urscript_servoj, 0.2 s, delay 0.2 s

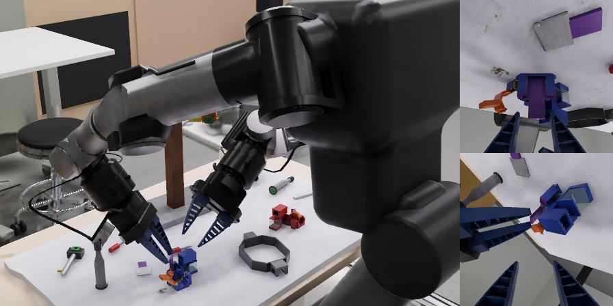R joints -35 -22 48 -79 -86 49 -32, 283 142 102, -8 84 -53, -59 -47 -66, 38. L joints -67 36 -87 -36 125 82 51, 321 188 63, -47 -32 -82, 59 -81 -2, 31. Camera -554 884 768, 65 -65 -40, -71 -70 0
servoj([-0.6072, -0.3867, 0.8426, -1.3842, -1.5026, 0.8472, -0.5523]) # right
rq_move(158) # right
servoj([-1.1710, 0.6333, -1.5172, -0.6284, 2.1791, 1.4347, 0.8858]) # left
rq_move(177) # left

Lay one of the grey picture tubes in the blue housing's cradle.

servoj([-1.1927, 1.0080, -1.4978, -1.1476, 2.1892, 1.2367, 0.5425]) # left
rq_move(158) # left
